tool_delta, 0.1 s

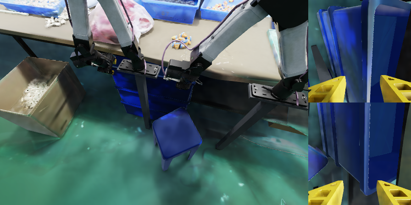R 127 544 511, -5 81 59, 25 -56 79, 41. L -254 540 625, 18 83 53, 25 -56 79, 41. Camera 501, -3 82 57, 100 3 0

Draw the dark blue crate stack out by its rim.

R494500529500500500499 L503500528501501500499
